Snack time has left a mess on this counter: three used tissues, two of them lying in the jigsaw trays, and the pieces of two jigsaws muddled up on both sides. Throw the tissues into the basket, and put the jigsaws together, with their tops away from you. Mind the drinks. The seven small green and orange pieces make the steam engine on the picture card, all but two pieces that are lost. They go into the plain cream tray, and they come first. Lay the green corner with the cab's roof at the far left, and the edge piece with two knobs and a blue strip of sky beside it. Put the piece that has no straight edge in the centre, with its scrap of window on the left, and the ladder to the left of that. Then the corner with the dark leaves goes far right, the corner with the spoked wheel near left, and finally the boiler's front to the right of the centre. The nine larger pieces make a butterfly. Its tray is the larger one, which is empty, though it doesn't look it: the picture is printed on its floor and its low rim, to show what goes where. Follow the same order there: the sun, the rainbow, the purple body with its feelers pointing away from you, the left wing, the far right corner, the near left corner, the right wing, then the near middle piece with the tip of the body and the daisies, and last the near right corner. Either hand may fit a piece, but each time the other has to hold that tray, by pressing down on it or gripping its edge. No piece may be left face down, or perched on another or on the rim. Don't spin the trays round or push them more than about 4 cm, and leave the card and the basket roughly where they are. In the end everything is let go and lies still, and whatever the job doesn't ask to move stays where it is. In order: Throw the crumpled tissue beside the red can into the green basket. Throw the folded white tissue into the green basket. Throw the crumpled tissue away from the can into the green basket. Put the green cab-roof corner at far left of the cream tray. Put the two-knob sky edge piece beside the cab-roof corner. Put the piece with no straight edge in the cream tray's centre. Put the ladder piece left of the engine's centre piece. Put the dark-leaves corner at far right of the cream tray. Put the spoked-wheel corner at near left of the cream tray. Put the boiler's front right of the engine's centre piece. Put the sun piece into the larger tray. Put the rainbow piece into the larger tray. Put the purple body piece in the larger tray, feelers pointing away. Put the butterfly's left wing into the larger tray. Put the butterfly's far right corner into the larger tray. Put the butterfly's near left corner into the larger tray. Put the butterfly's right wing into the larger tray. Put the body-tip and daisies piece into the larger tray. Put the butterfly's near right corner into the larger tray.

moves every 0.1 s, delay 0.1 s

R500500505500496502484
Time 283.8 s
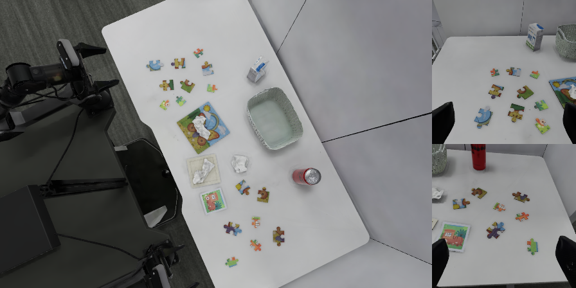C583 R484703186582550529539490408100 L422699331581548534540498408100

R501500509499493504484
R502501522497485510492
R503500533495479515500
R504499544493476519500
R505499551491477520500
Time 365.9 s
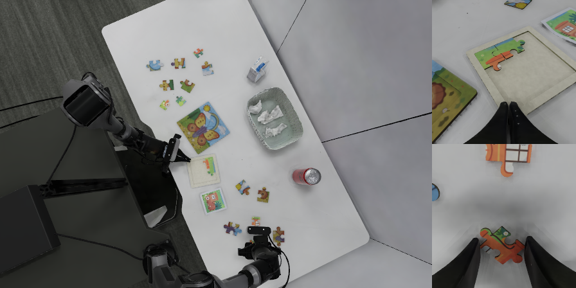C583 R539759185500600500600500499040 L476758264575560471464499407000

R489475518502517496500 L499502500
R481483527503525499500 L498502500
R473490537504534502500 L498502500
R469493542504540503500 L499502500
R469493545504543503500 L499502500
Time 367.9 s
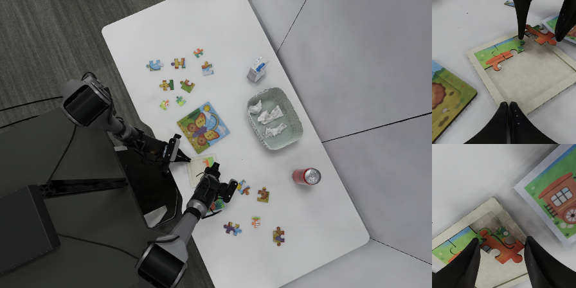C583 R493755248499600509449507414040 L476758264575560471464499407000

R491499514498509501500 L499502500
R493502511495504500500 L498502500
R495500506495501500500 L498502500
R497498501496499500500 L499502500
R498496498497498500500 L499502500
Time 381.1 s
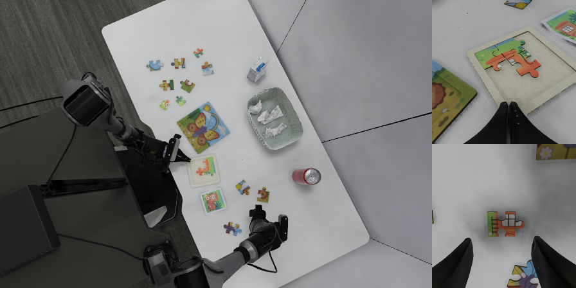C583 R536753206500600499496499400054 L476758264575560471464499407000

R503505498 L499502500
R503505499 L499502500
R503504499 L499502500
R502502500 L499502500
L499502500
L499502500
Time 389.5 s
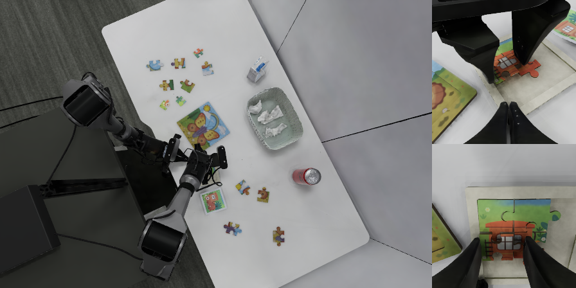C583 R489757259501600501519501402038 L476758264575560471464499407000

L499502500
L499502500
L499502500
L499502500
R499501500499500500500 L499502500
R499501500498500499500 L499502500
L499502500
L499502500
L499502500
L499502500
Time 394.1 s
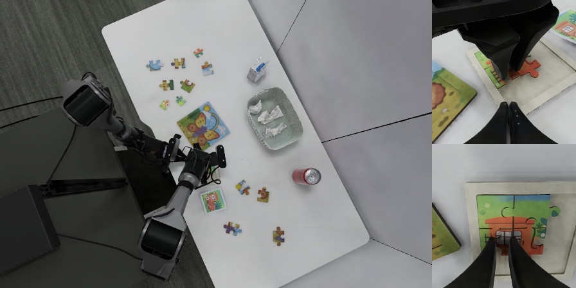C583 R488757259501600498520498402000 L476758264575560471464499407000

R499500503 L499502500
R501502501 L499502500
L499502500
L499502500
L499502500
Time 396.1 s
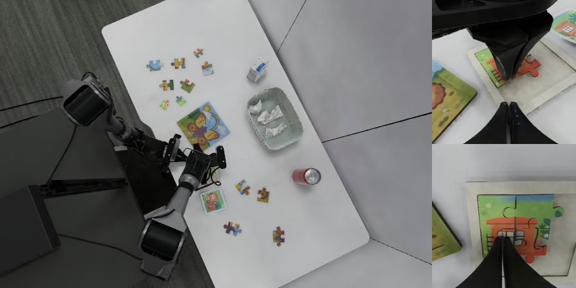C583 R488758259500600501519501402000 L476758264575560471464499407000

R501501497 L499502500
R501501497 L499502500
R500502497 L499502500
R500502497 L499502500
R500502498 L499502500
R500501498 L499502500
R500501498 L499502500
R500501498 L499502501
L499502500
L499502500
L499502500
L499502500
L499502500
L499502500
R499501499 L499502500
R498501499 L499502500
R498501499 L499502501
L498502500
R498501499 L499502500
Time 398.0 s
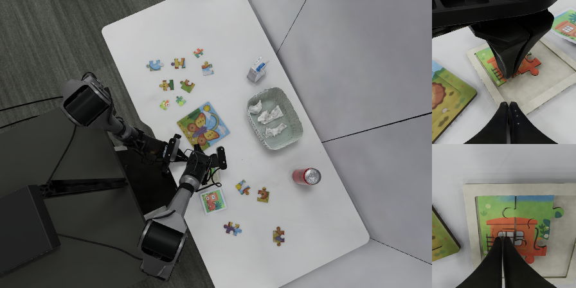C583 R488758258500600502519501402000 L476758264575560471464499407000

L499502500
L499502500
L499502500
L499502500
L499502500
L499502500
L499502500
L499502500
L499502500
L499502500
L499502500
R498501499 L499502500
R498501499 L499502500
L499502500
L499502500
L499502500
L499502500
L499502500
L499502500
L499502500
L499502500
L499502500
L499502500
L499502500
L499502500
R500497500 L499502500
R500495500 L499502500
R500492500 L499502500
R500489500 L499502500
R501487500 L499502500
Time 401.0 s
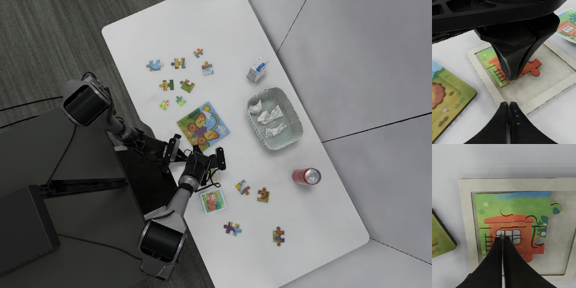C583 R487758257499600499519499402000 L476758264575560471464499407000

R503485502 L499502500
R504486505503500499500 L499502500
R505488506503500499500 L499502500
R505489507504500498500 L499502500
R505490507504501498500 L499502500
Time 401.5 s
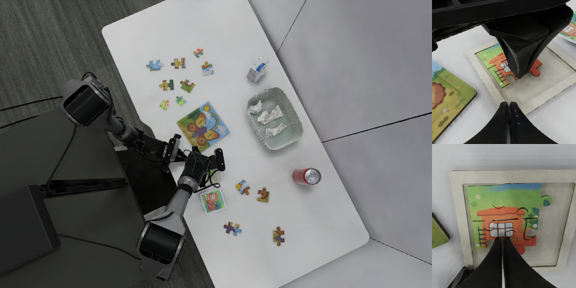C583 R486756256499600498519498402000 L476758264575560471464499407000

R505490508504501498500 L499502500
R505491507503500499500 L499502500
R505492506503500499500 L499502500
R504494504 L499502500
R502497501 L499502500
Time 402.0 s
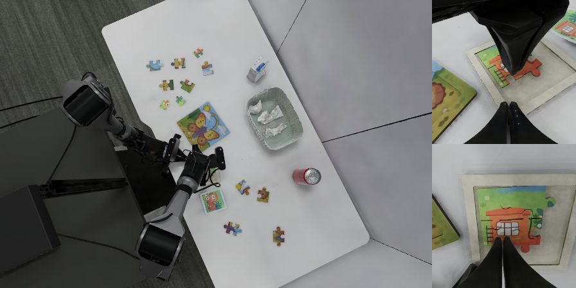C583 R487754258500600501519501402000 L476758264575560471464499407000

L499502500
L499502500
L499502500
L499502500
R502500494 L498502501
R503500488 L499502501
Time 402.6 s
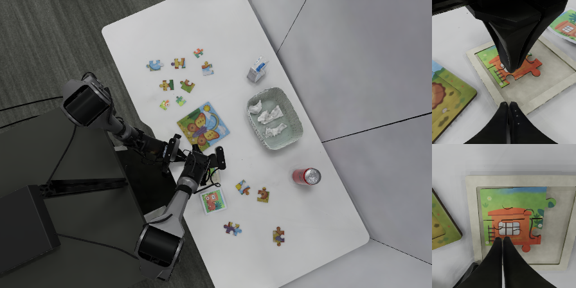C583 R487754258500600501520501402000 L476758264575560471464499407000

R506501475 L499502500
R508502465 L499502500
R508506468 L499502500
R507509476 L499502500
R503511488 L499502500
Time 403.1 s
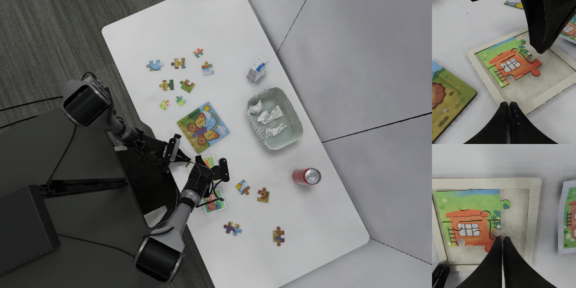C583 R490754246500600500519500402000 L476758264575560471464499407000

R501511495 L499502500
R500510501 L499502500
R499510504 L499502500
R498509502 L499502500
R498508501
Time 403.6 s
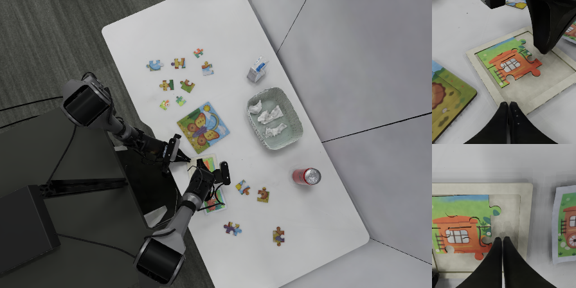C583 R491756246500600501520501402000 L476758264575560471464499407000

R498506501 L499502500
R498506501 L499502500
R498506501 L499502500
R498506501
R498505500 L499502500
R499503500 L499502500
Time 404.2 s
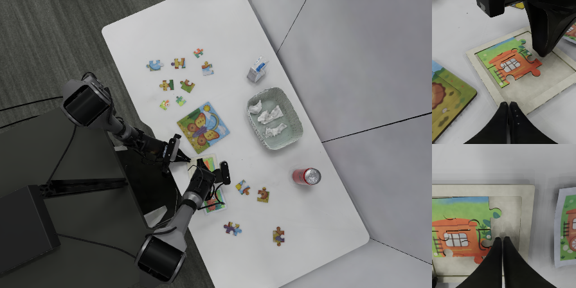C583 R491757246500600501520501402000 L476758264575560471464499407000

R499502500 L499502500
R498501499
R498501499 L499502500
L499502500
L499502500
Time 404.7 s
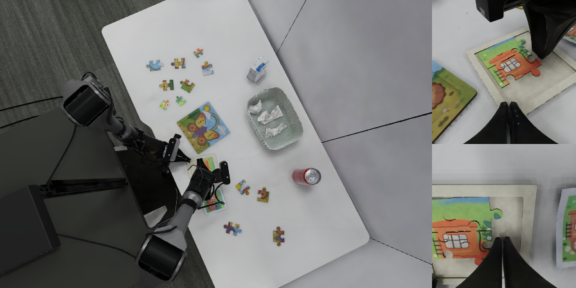C583 R491758246500600501519501402000 L476758264575560471464499407000

L499502500
L499502500
R500501500 L499502500
R500502501 L499502500
R500502501 L499502500
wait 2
L499502500
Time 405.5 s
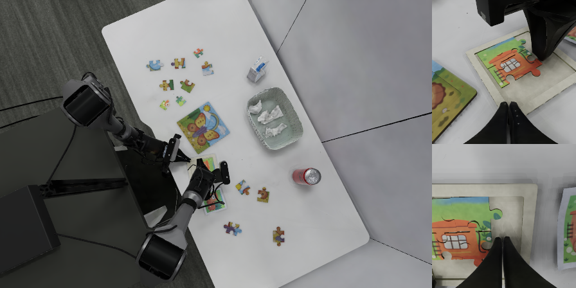C583 R490758246500600501519501402000 L476758264575560471464499407000

L499502500
L499502500
L499502500
L499502500
L499502500
hold
L499502500
L499502500
hold
R500500502
R500500503 L499502500
R500500504 L499502500
R500500504 L499502500
R500499503 L499502500
L499502500
L499502500
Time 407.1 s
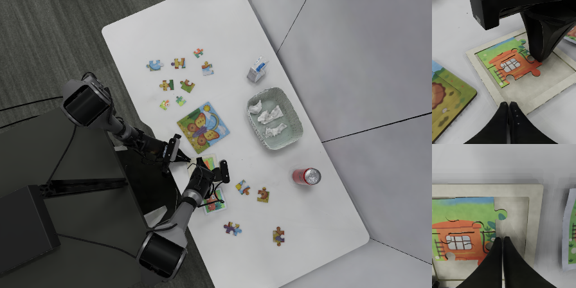C583 R490758247500600501519501402000 L476758264575560471464499407000

L499502500
hold
L499502500
L499502500
hold
L499502500
L499502500
L499502500
L499502500
L499502500
R500499500 L499502500
R500498500
R500498498 L499502500
R501498495 L499502500
R501500495 L499502500
R500502496 L499502500
R499502497 L499502500
R499501498 L499502500
R499501499 L499502500
R499501500 L499502500
L499502500
L499502500
L499502500
L499502500
hold
L499502500
L499502500
L499502500
L499502500
L499502500
L499502500
L499502500
L499502500
R500500501 L499502500
R500500502 L499502500
L499502500
L499502500
L499502500
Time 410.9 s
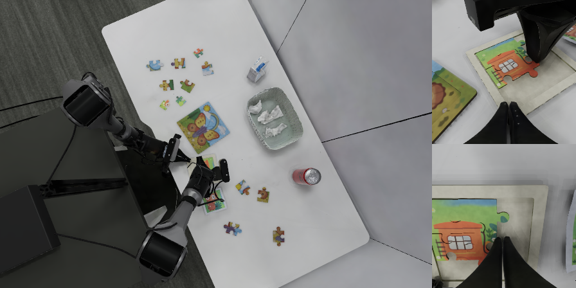C583 R490759248500600501519501402000 L476758264575560471464499407000

L499502500
L499502500
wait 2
L499502500
L499502500
hold
L499502500
hold
L499502500
L499502500
R500500501 L499502500
L499502500
L499502500
L499502500
L499502500
L499502500
L499502500
L499502500
L499502500
L499502500
L499502500
hold
L499502500
L499502500
R500500498 L499502500
R500500496 L499502500
R501497496 L499502500
R501493495
R500488494 L499502500
R500484495 L499502500
R500486496 L499502500
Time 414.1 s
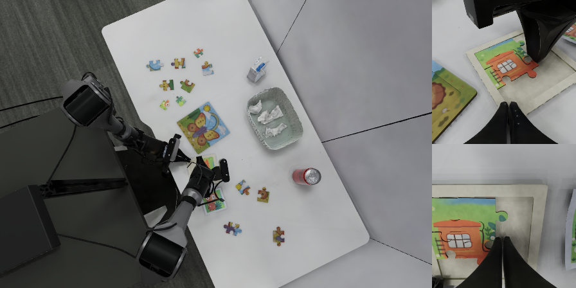C583 R490757247500600501519501402000 L476758264575560471464499407000

R501490497 L499502500
R502492499 L499502500
R502493500
R502493500
R502493500 L499502500
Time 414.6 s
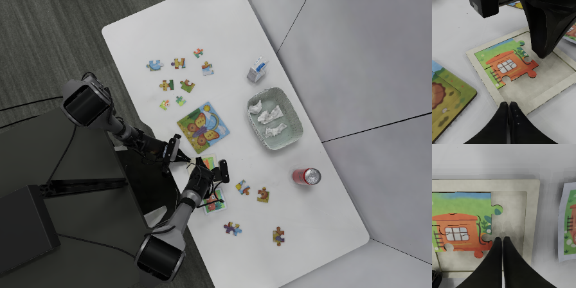C583 R490755247500600500520500402000 L476758264575560471464499407000

R502495500 L499502500
R502497500 L499502500
L499502500
L499502500
L499502500
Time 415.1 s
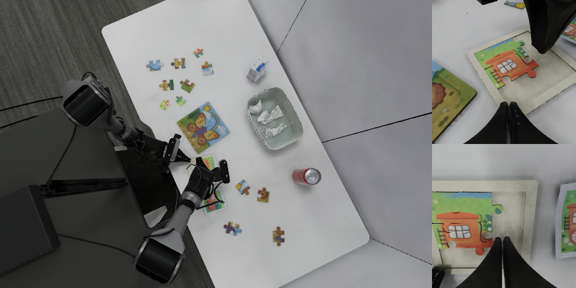C583 R490754247500600501520501402000 L476758264575560471464499407000

L499502500
L499502500
R500498500 L503496498499500498500
R500497500 L508489495497500495500
R499497500503502500500 L510485494496500493500
R498497500506502500500 L512482493496500492500
R496499499512504500500 L511476493496500492500
R495501499518505499500 L510471494496500493500
R494502499523506496500 L509460499496500493540
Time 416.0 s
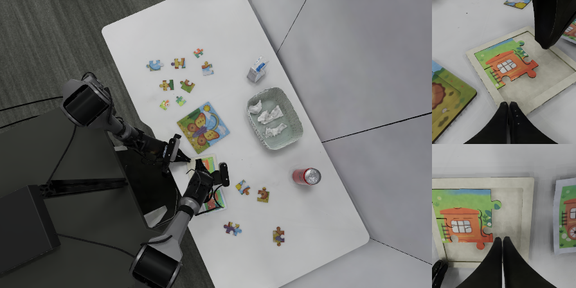C583 R489753246500599511516511402000 L475758263573561471463500407000

R494501500525507493500 L510449504494500491540
R495500500524506489500 L510453519499501494533
R496499500522505486500 L508463531504502499514
R497499499518502483500 L505473543510505504500
R496499499516500480500 L503478549513507507500
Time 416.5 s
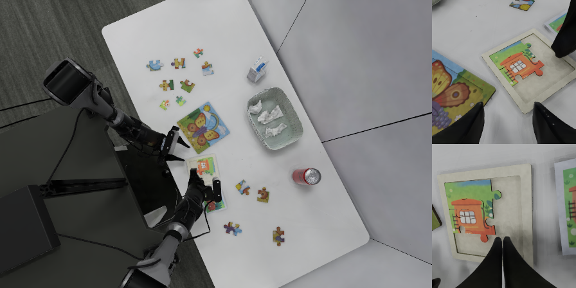C583 R486753244517589543514541410000 L472750276564572473459502409043

R495498499512497477500 L502480553515508508500
R496497498509496475500 L502481555516509508500
R498497496504494472500 L504481555516510509500
R499497495501492470500 L508479555516511509500
R498499494496489466500 L509480556517512512500
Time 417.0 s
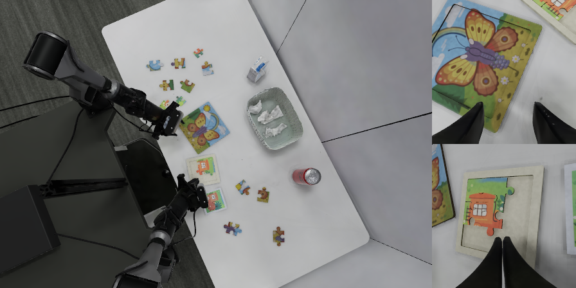C583 R483752244538575554534543416000 L466750297539591483446508416043

R498500492493487463500 L509481558517513514500
R499499492491486462500 L509485554515513515500
R500498492490487463500 L509491550513512516500
R501500494491490470500 L510504536509509515500
R502502494493492477500 L513514525506506512500
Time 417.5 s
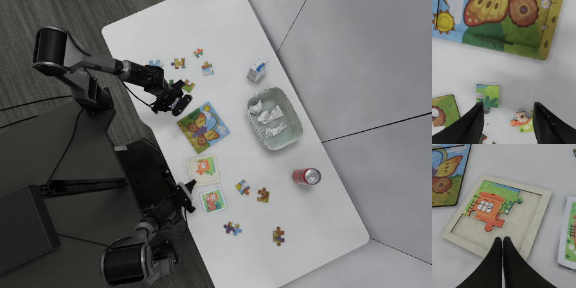C583 R482752243559558557563511423000 L462749318502600497430500429043

R503504495496496486500 L516516514503503504500
R502505496498497492500 L519513507501502497500
R501503498500498496500 L521504503501501492500
R501501498 L524498502501500489500
R501500498 L525495502500500489500
